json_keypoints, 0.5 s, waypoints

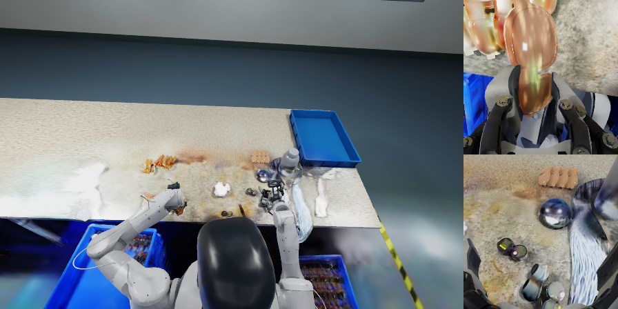R 556 -234 386, 95 16 -27, 17 -99 0, 126. L 445 292 279, 25 7 -96, 23 -97 -1, 28. Camera -54 5 1363, 65 -1 -76, 2 -100 3
{"right": {"points": [442.2, -253.5, 417.5, 544.2, -162.3, 385.6, 568.4, -306.4, 385.6]}, "left": {"points": [415.0, 284.4, 394.6, 451.0, 269.2, 278.6, 439.9, 315.5, 278.9]}}

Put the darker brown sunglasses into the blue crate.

{"left": {"points": [269.8, 423.9, 381.4, 302.7, 406.7, 265.5, 298.9, 447.7, 265.6]}}
